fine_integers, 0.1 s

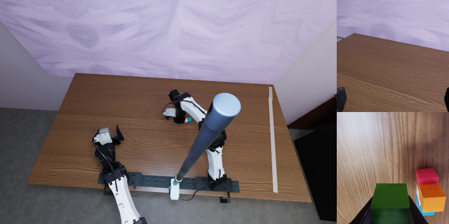R 355 -46 85, -1 -1 -100, 99 -11 -1, 24. L 223 336 206, 95 29 -11, 29 -95 7, 96. Camera -100 18 1009, 49 1 -87, 5 -100 2
35488,-4567,8467,-23350,-20971,172,2448,22260,33580,20609,-22044,-4015,-19860,9604

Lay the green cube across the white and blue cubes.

36814,-7334,9763,-22672,-21684,206,0,22262,33580,20593,-22045,-4015,-19860,9620
